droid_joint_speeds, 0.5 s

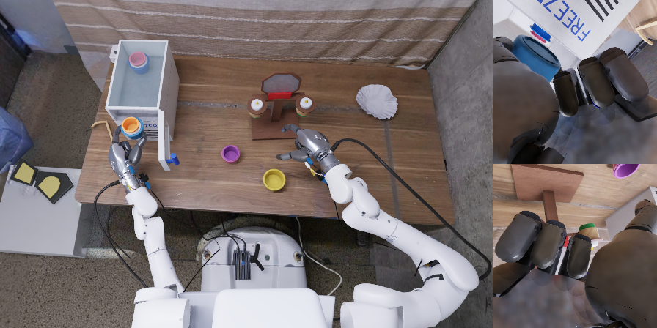R joints -38 -68 -32 -145 5 -44 6, 517 -80 238, 16 58 -80, -97 23 -2, 83, tips -61 -118 234, -63 -215 234, -22 -142 136, 2 -144 130, 17 -149 127. L joints 64 0 -24 -96 26 -9 15, 584 443 186, 90 -36 -26, 37 93 -2, 59, tips -78 136 216, -80 209 217, -40 149 120, -16 154 117, 1 158 112. Camera 50 49 1221, 38 0 -93, 2 -100 1

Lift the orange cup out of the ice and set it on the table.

[0.54, 0.22, -0.25, 0.29, -0.21, 0.29, 0.62, 0.11, 0.000, 0.000, 0.000, 0.000, 0.000, 0.000, 0.000, 0.000, 0.000, 0.000, 0.000, 0.000, 0.000, 0.000, 0.000, 0.14, 0.33, -0.17, -0.02, -0.48, -0.21, -0.54, 0.54, 0.000, 0.000, 0.000, 0.000, 0.000, 0.000, 0.000, 0.000, 0.000, 0.000, 0.000, 0.000, 0.000, 0.000, 0.000]
